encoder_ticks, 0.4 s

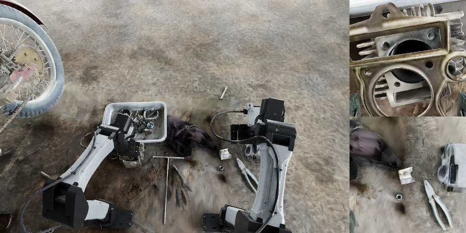R joints -12 77 97 -85 -7 -12, 270 -289 314, 45 3 -89, 3 -100 -2, 98. L joints -13 81 63 -64 -2 -11, 259 196 135, 15 0 -99, -4 -100 0, 85. Camera -89 -40 972, 55 3 -84, 4 -100 -1
1911,2919,3154,1083,1971,1912,98,1896,2966,2768,1319,2027,1924,85

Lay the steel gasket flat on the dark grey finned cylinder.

1911,2919,3154,1083,1971,1912,98,1892,2966,2752,1337,2029,1925,45
